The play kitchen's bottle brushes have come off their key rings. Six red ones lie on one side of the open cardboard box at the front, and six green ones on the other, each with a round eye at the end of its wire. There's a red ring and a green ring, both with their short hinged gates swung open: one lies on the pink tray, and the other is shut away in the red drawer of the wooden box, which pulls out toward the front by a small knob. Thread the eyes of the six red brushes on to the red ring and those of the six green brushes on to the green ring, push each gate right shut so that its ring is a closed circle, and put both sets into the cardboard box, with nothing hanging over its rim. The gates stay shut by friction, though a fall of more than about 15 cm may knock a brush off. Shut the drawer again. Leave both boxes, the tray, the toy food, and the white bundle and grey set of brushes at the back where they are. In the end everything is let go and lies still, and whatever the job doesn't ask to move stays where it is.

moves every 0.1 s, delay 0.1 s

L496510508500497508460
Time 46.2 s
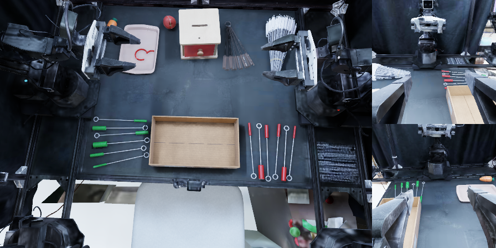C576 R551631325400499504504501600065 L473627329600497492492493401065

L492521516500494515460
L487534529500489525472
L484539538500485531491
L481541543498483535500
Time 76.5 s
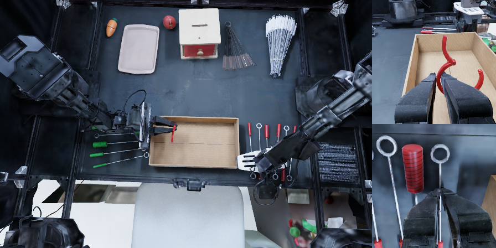C576 R561709267501600499400501499000 L495685295599510495496499400005

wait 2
R498487501499500500500
R496473501
R487453503497504501500
R477439501494508503500
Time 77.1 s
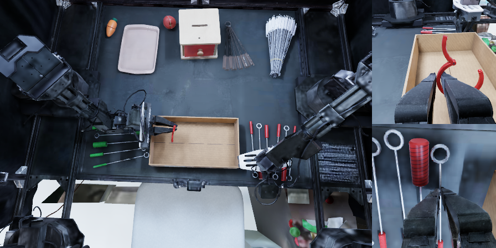C576 R562705268503600501400503498000 L495685295599510495496499400005

R457440507493524506500
R442446512492537508500
R430454517491547509500
R425459519491550510500
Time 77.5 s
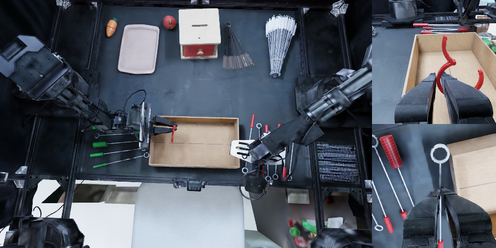C576 R547687272495600494407498536000 L495685295599510495496499400005

R423462519490550510500
R423466519490549510500
R426466520490546510500
R430468519489542509500
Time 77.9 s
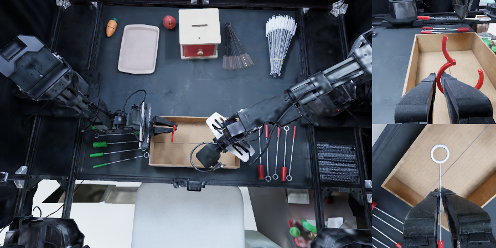C576 R522677280481598492446497584000 L495685295599510495496499400005

R445478515492530508500
R460487512494520506500
R473496506496510505500
R480500503497505504500
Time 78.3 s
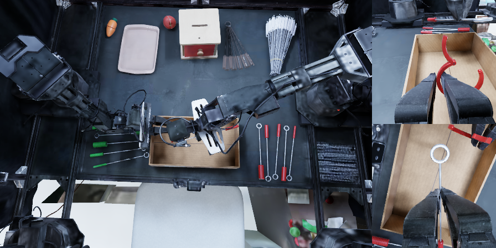C576 R509675284474596492472501596000 L495685295599510495496499400005

R484504503498503504500
R484505503499503504500
R486505503499503503500
R488506503499502503500
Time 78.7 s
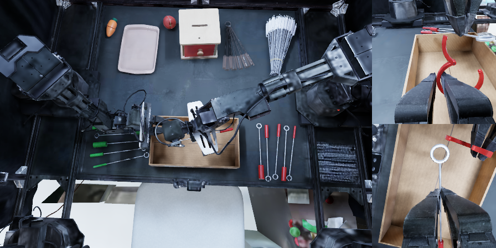C576 R506679284473596491473501596000 L495685295599510495496499400005

R490499503499501503500
R492495504499501503500
R494493504
R494493504
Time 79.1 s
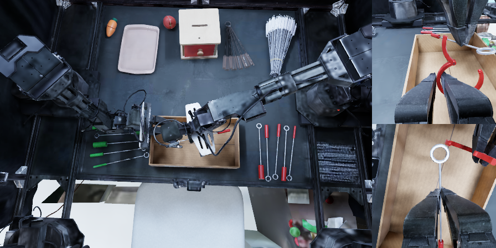C576 R505682284472596491473501596000 L495685295599510495496499400005

R494493505
R494493505
R495494503
R496494501
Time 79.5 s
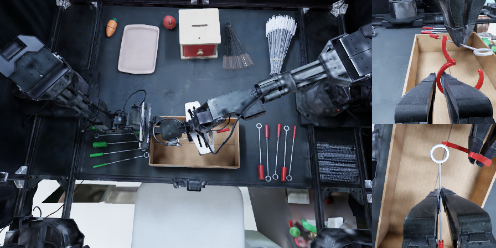C576 R504682285472596491474501597000 L495685295599510495496499400005

R497494499
R497494499
R498495499
R498495500
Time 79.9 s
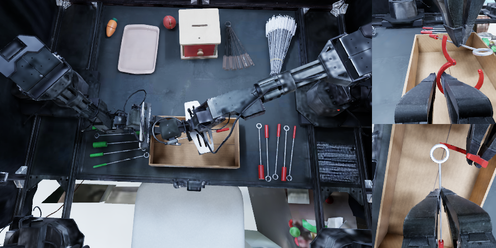C576 R504681285471595491474501597000 L495685295599510495496499400005

R499496500
R499497500
R500498500
R500498500
hold
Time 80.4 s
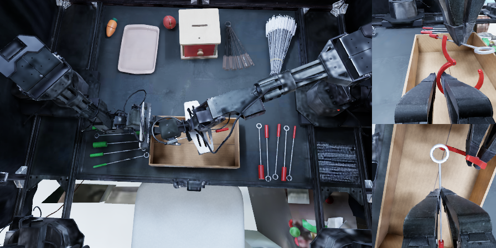C576 R503680285471595491474501597000 L495685295599510495496499400005

hold
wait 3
R498506501500502500500
R495511502499503500500
R496512502499503499500
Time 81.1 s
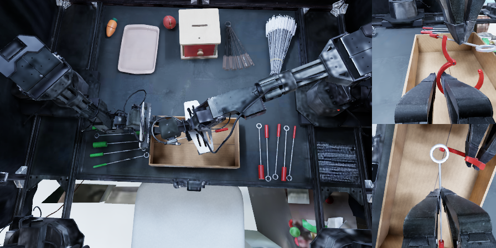C576 R503680285469595491475501597000 L495685295599510495496499400005

R499512502
R500516501500502497500
R500519499500501497500
R500521499501501497500
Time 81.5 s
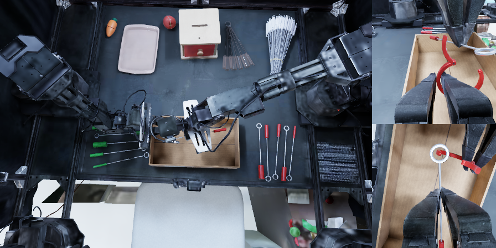C576 R502681286468594490476502597000 L495685295599510495496499400005

R500521500501501497500
R500521499501501497500
R500523499501500497500
R500523499501501497500
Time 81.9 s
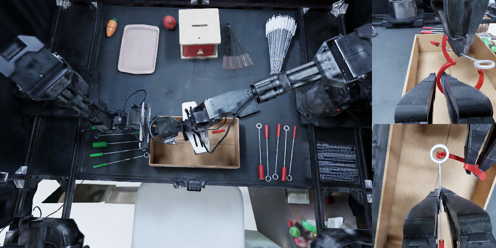C576 R501684285469595491477502597000 L495685295599510495496499400005

R500524499501501497500
R501520499500501497500
R502516500501501497500 L500499502
R502513500 L500499502
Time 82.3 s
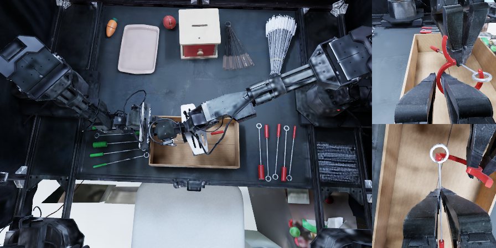C576 R500687285470595491477502597000 L495685294599510495495499400005

R502512500 L500499502
R502512501
R502511501
R501508500
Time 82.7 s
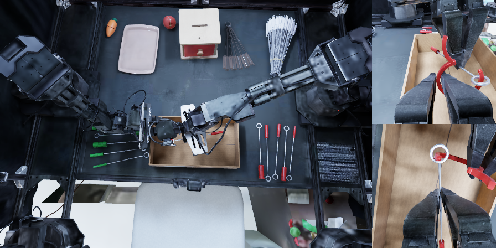C576 R500689285471595491478502597000 L495685294599510495495499400005

R501505500
R501502499
hold
hold
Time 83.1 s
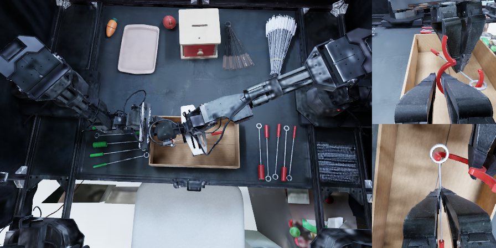C576 R501691286472596492478502598000 L495685294599510495495499400005

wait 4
R500500500500500500514
R500500500499500500514
R500500500500500500510
hold
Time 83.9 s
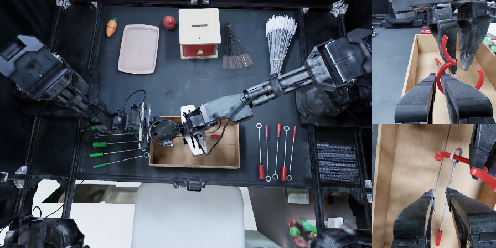C576 R501691285472596492478502598013 L495685294599510495495499400005

hold
hold
hold
R509490500499501500500
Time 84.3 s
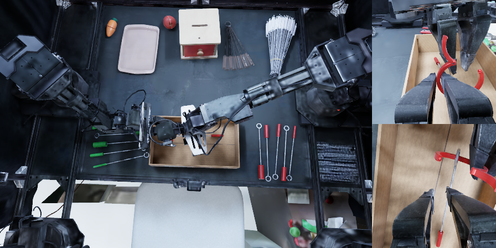C576 R501691286472596492478502598013 L495685294599510495495499400005

R518479500499502499500
R540475503496518496500
R558477504492533493500
R572488504490545490500
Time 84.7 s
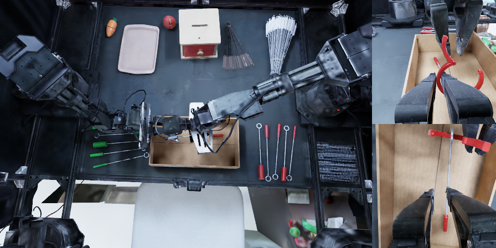C576 R509686287475596492494506600013 L495685294599510495495499400005

R578496506490552488500
R582502507492555487500
R583504509493556487500
R583510509496556488500
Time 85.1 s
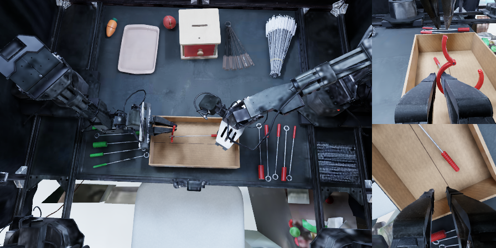C576 R535685288484598494561515578013 L495685294599510495495499400005

R582515509498556488500
R574529508500552489500
R567541509502550489500
R545542507503532492500
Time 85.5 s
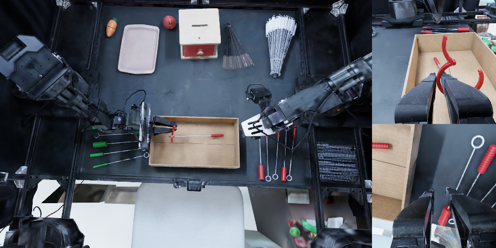C576 R564693289495600497600505507013 L495685294599510495495499400005

R526537505502515495500
R513525504502505497500
R510515504502502497500
R508509504502500497500
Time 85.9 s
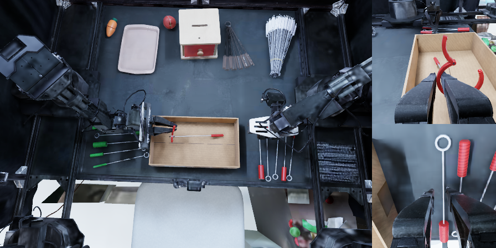C576 R568700289497600498600503493013 L495685294599510495495499400005

R508507504502499497500
R508507504502499497500
R508507504502499497500
R506505502
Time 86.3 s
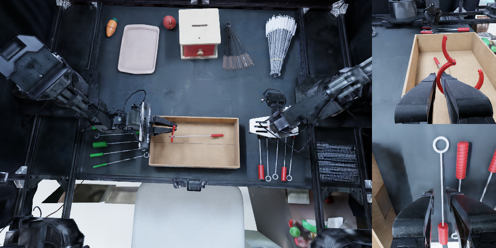C576 R569701290498600498600502493013 L495685294599510495495499400005

R504503501
R503502501
hold
hold
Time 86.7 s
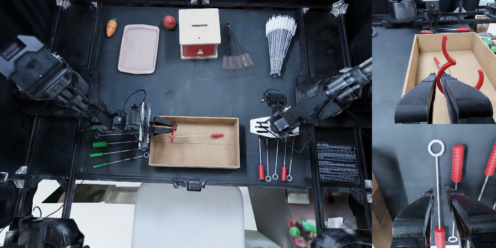C576 R570702290499600499600501493013 L495685294599510495495499400005

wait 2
R499506499
R498513498500498500500
R497515498
R498513499
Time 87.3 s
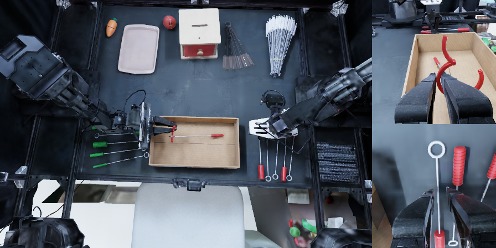C576 R570706290500600499600500494013 L495685294599510495495499400005

R499511500
R500510499
R500507500
R499503499
